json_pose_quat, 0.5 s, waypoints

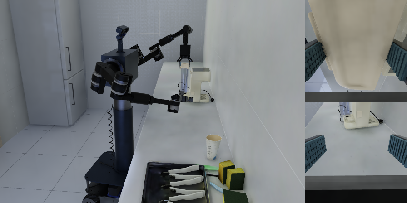R 537 -16 166, 3 94 -35, 100 -3 -1, 84. L 477 455 290, 4 -25 -97, 99 15 0, 69. Base. Camera 777 -1948 852, -23 91 -34, 97 24 0
{"right": {"position": [0.537, -0.016, 0.166], "rotation": [0.399, -0.591, -0.569, -0.409], "gripper": 0.084}, "left": {"position": [0.477, 0.455, 0.290], "rotation": [0.100, 0.648, 0.750, -0.083], "gripper": 0.069}, "base": [0.000, 0.000, 0.000]}

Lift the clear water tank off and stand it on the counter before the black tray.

{"right": {"position": [0.537, -0.016, 0.165], "rotation": [0.399, -0.591, -0.570, -0.409]}, "left": {"position": [0.464, 0.453, 0.306], "rotation": [0.090, 0.648, 0.751, -0.090], "gripper": 0.028}}
